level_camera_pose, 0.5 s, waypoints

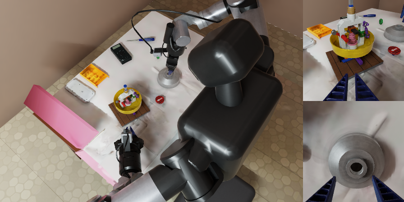R 92 1056 814, -18 98 2, 17 1 99, 58. L -110 1025 453, -10 24 97, 100 0 10, 13. Camera 1153, -1 86 50, 100 1 0
R523764454482598502517501599058 L473756363490524597600500510013

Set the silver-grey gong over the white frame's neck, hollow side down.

R524764454482598503515500599058 L473756363491524597600500510012
